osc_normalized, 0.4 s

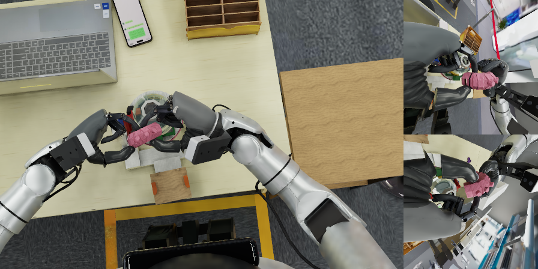R 336 34 344, -25 97 -7, 93 26 26, 26, tips 67 95 115, 67 123 143, 46 91 76, 21 106 83, 1 113 79. L 328 70 328, -36 -92 -13, -93 37 -3, 25, tips 59 -111 96, 58 -142 126, 32 -104 59, 13 -114 66, -8 -116 61. Camera 140 -43 1233, 20 -2 -98, -12 -99 0

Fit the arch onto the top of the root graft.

[0.000, 0.001, 0.000, 0.004, 0.001, -0.002, 1.00, 0.000, 0.000, 0.000, 0.000, 0.000, 0.000, 0.000, 0.000, 0.000, 0.000, 0.000, 0.000, 0.000, 0.000, 0.000, 0.001, 0.000, -0.002, 0.001, 0.001, 0.005, 0.59, 0.001, 0.008, 0.013, -0.002, 0.013, -0.003, 0.000, 0.000, 0.000, 0.000, 0.000, 0.000, 0.000, 0.000, 0.000]
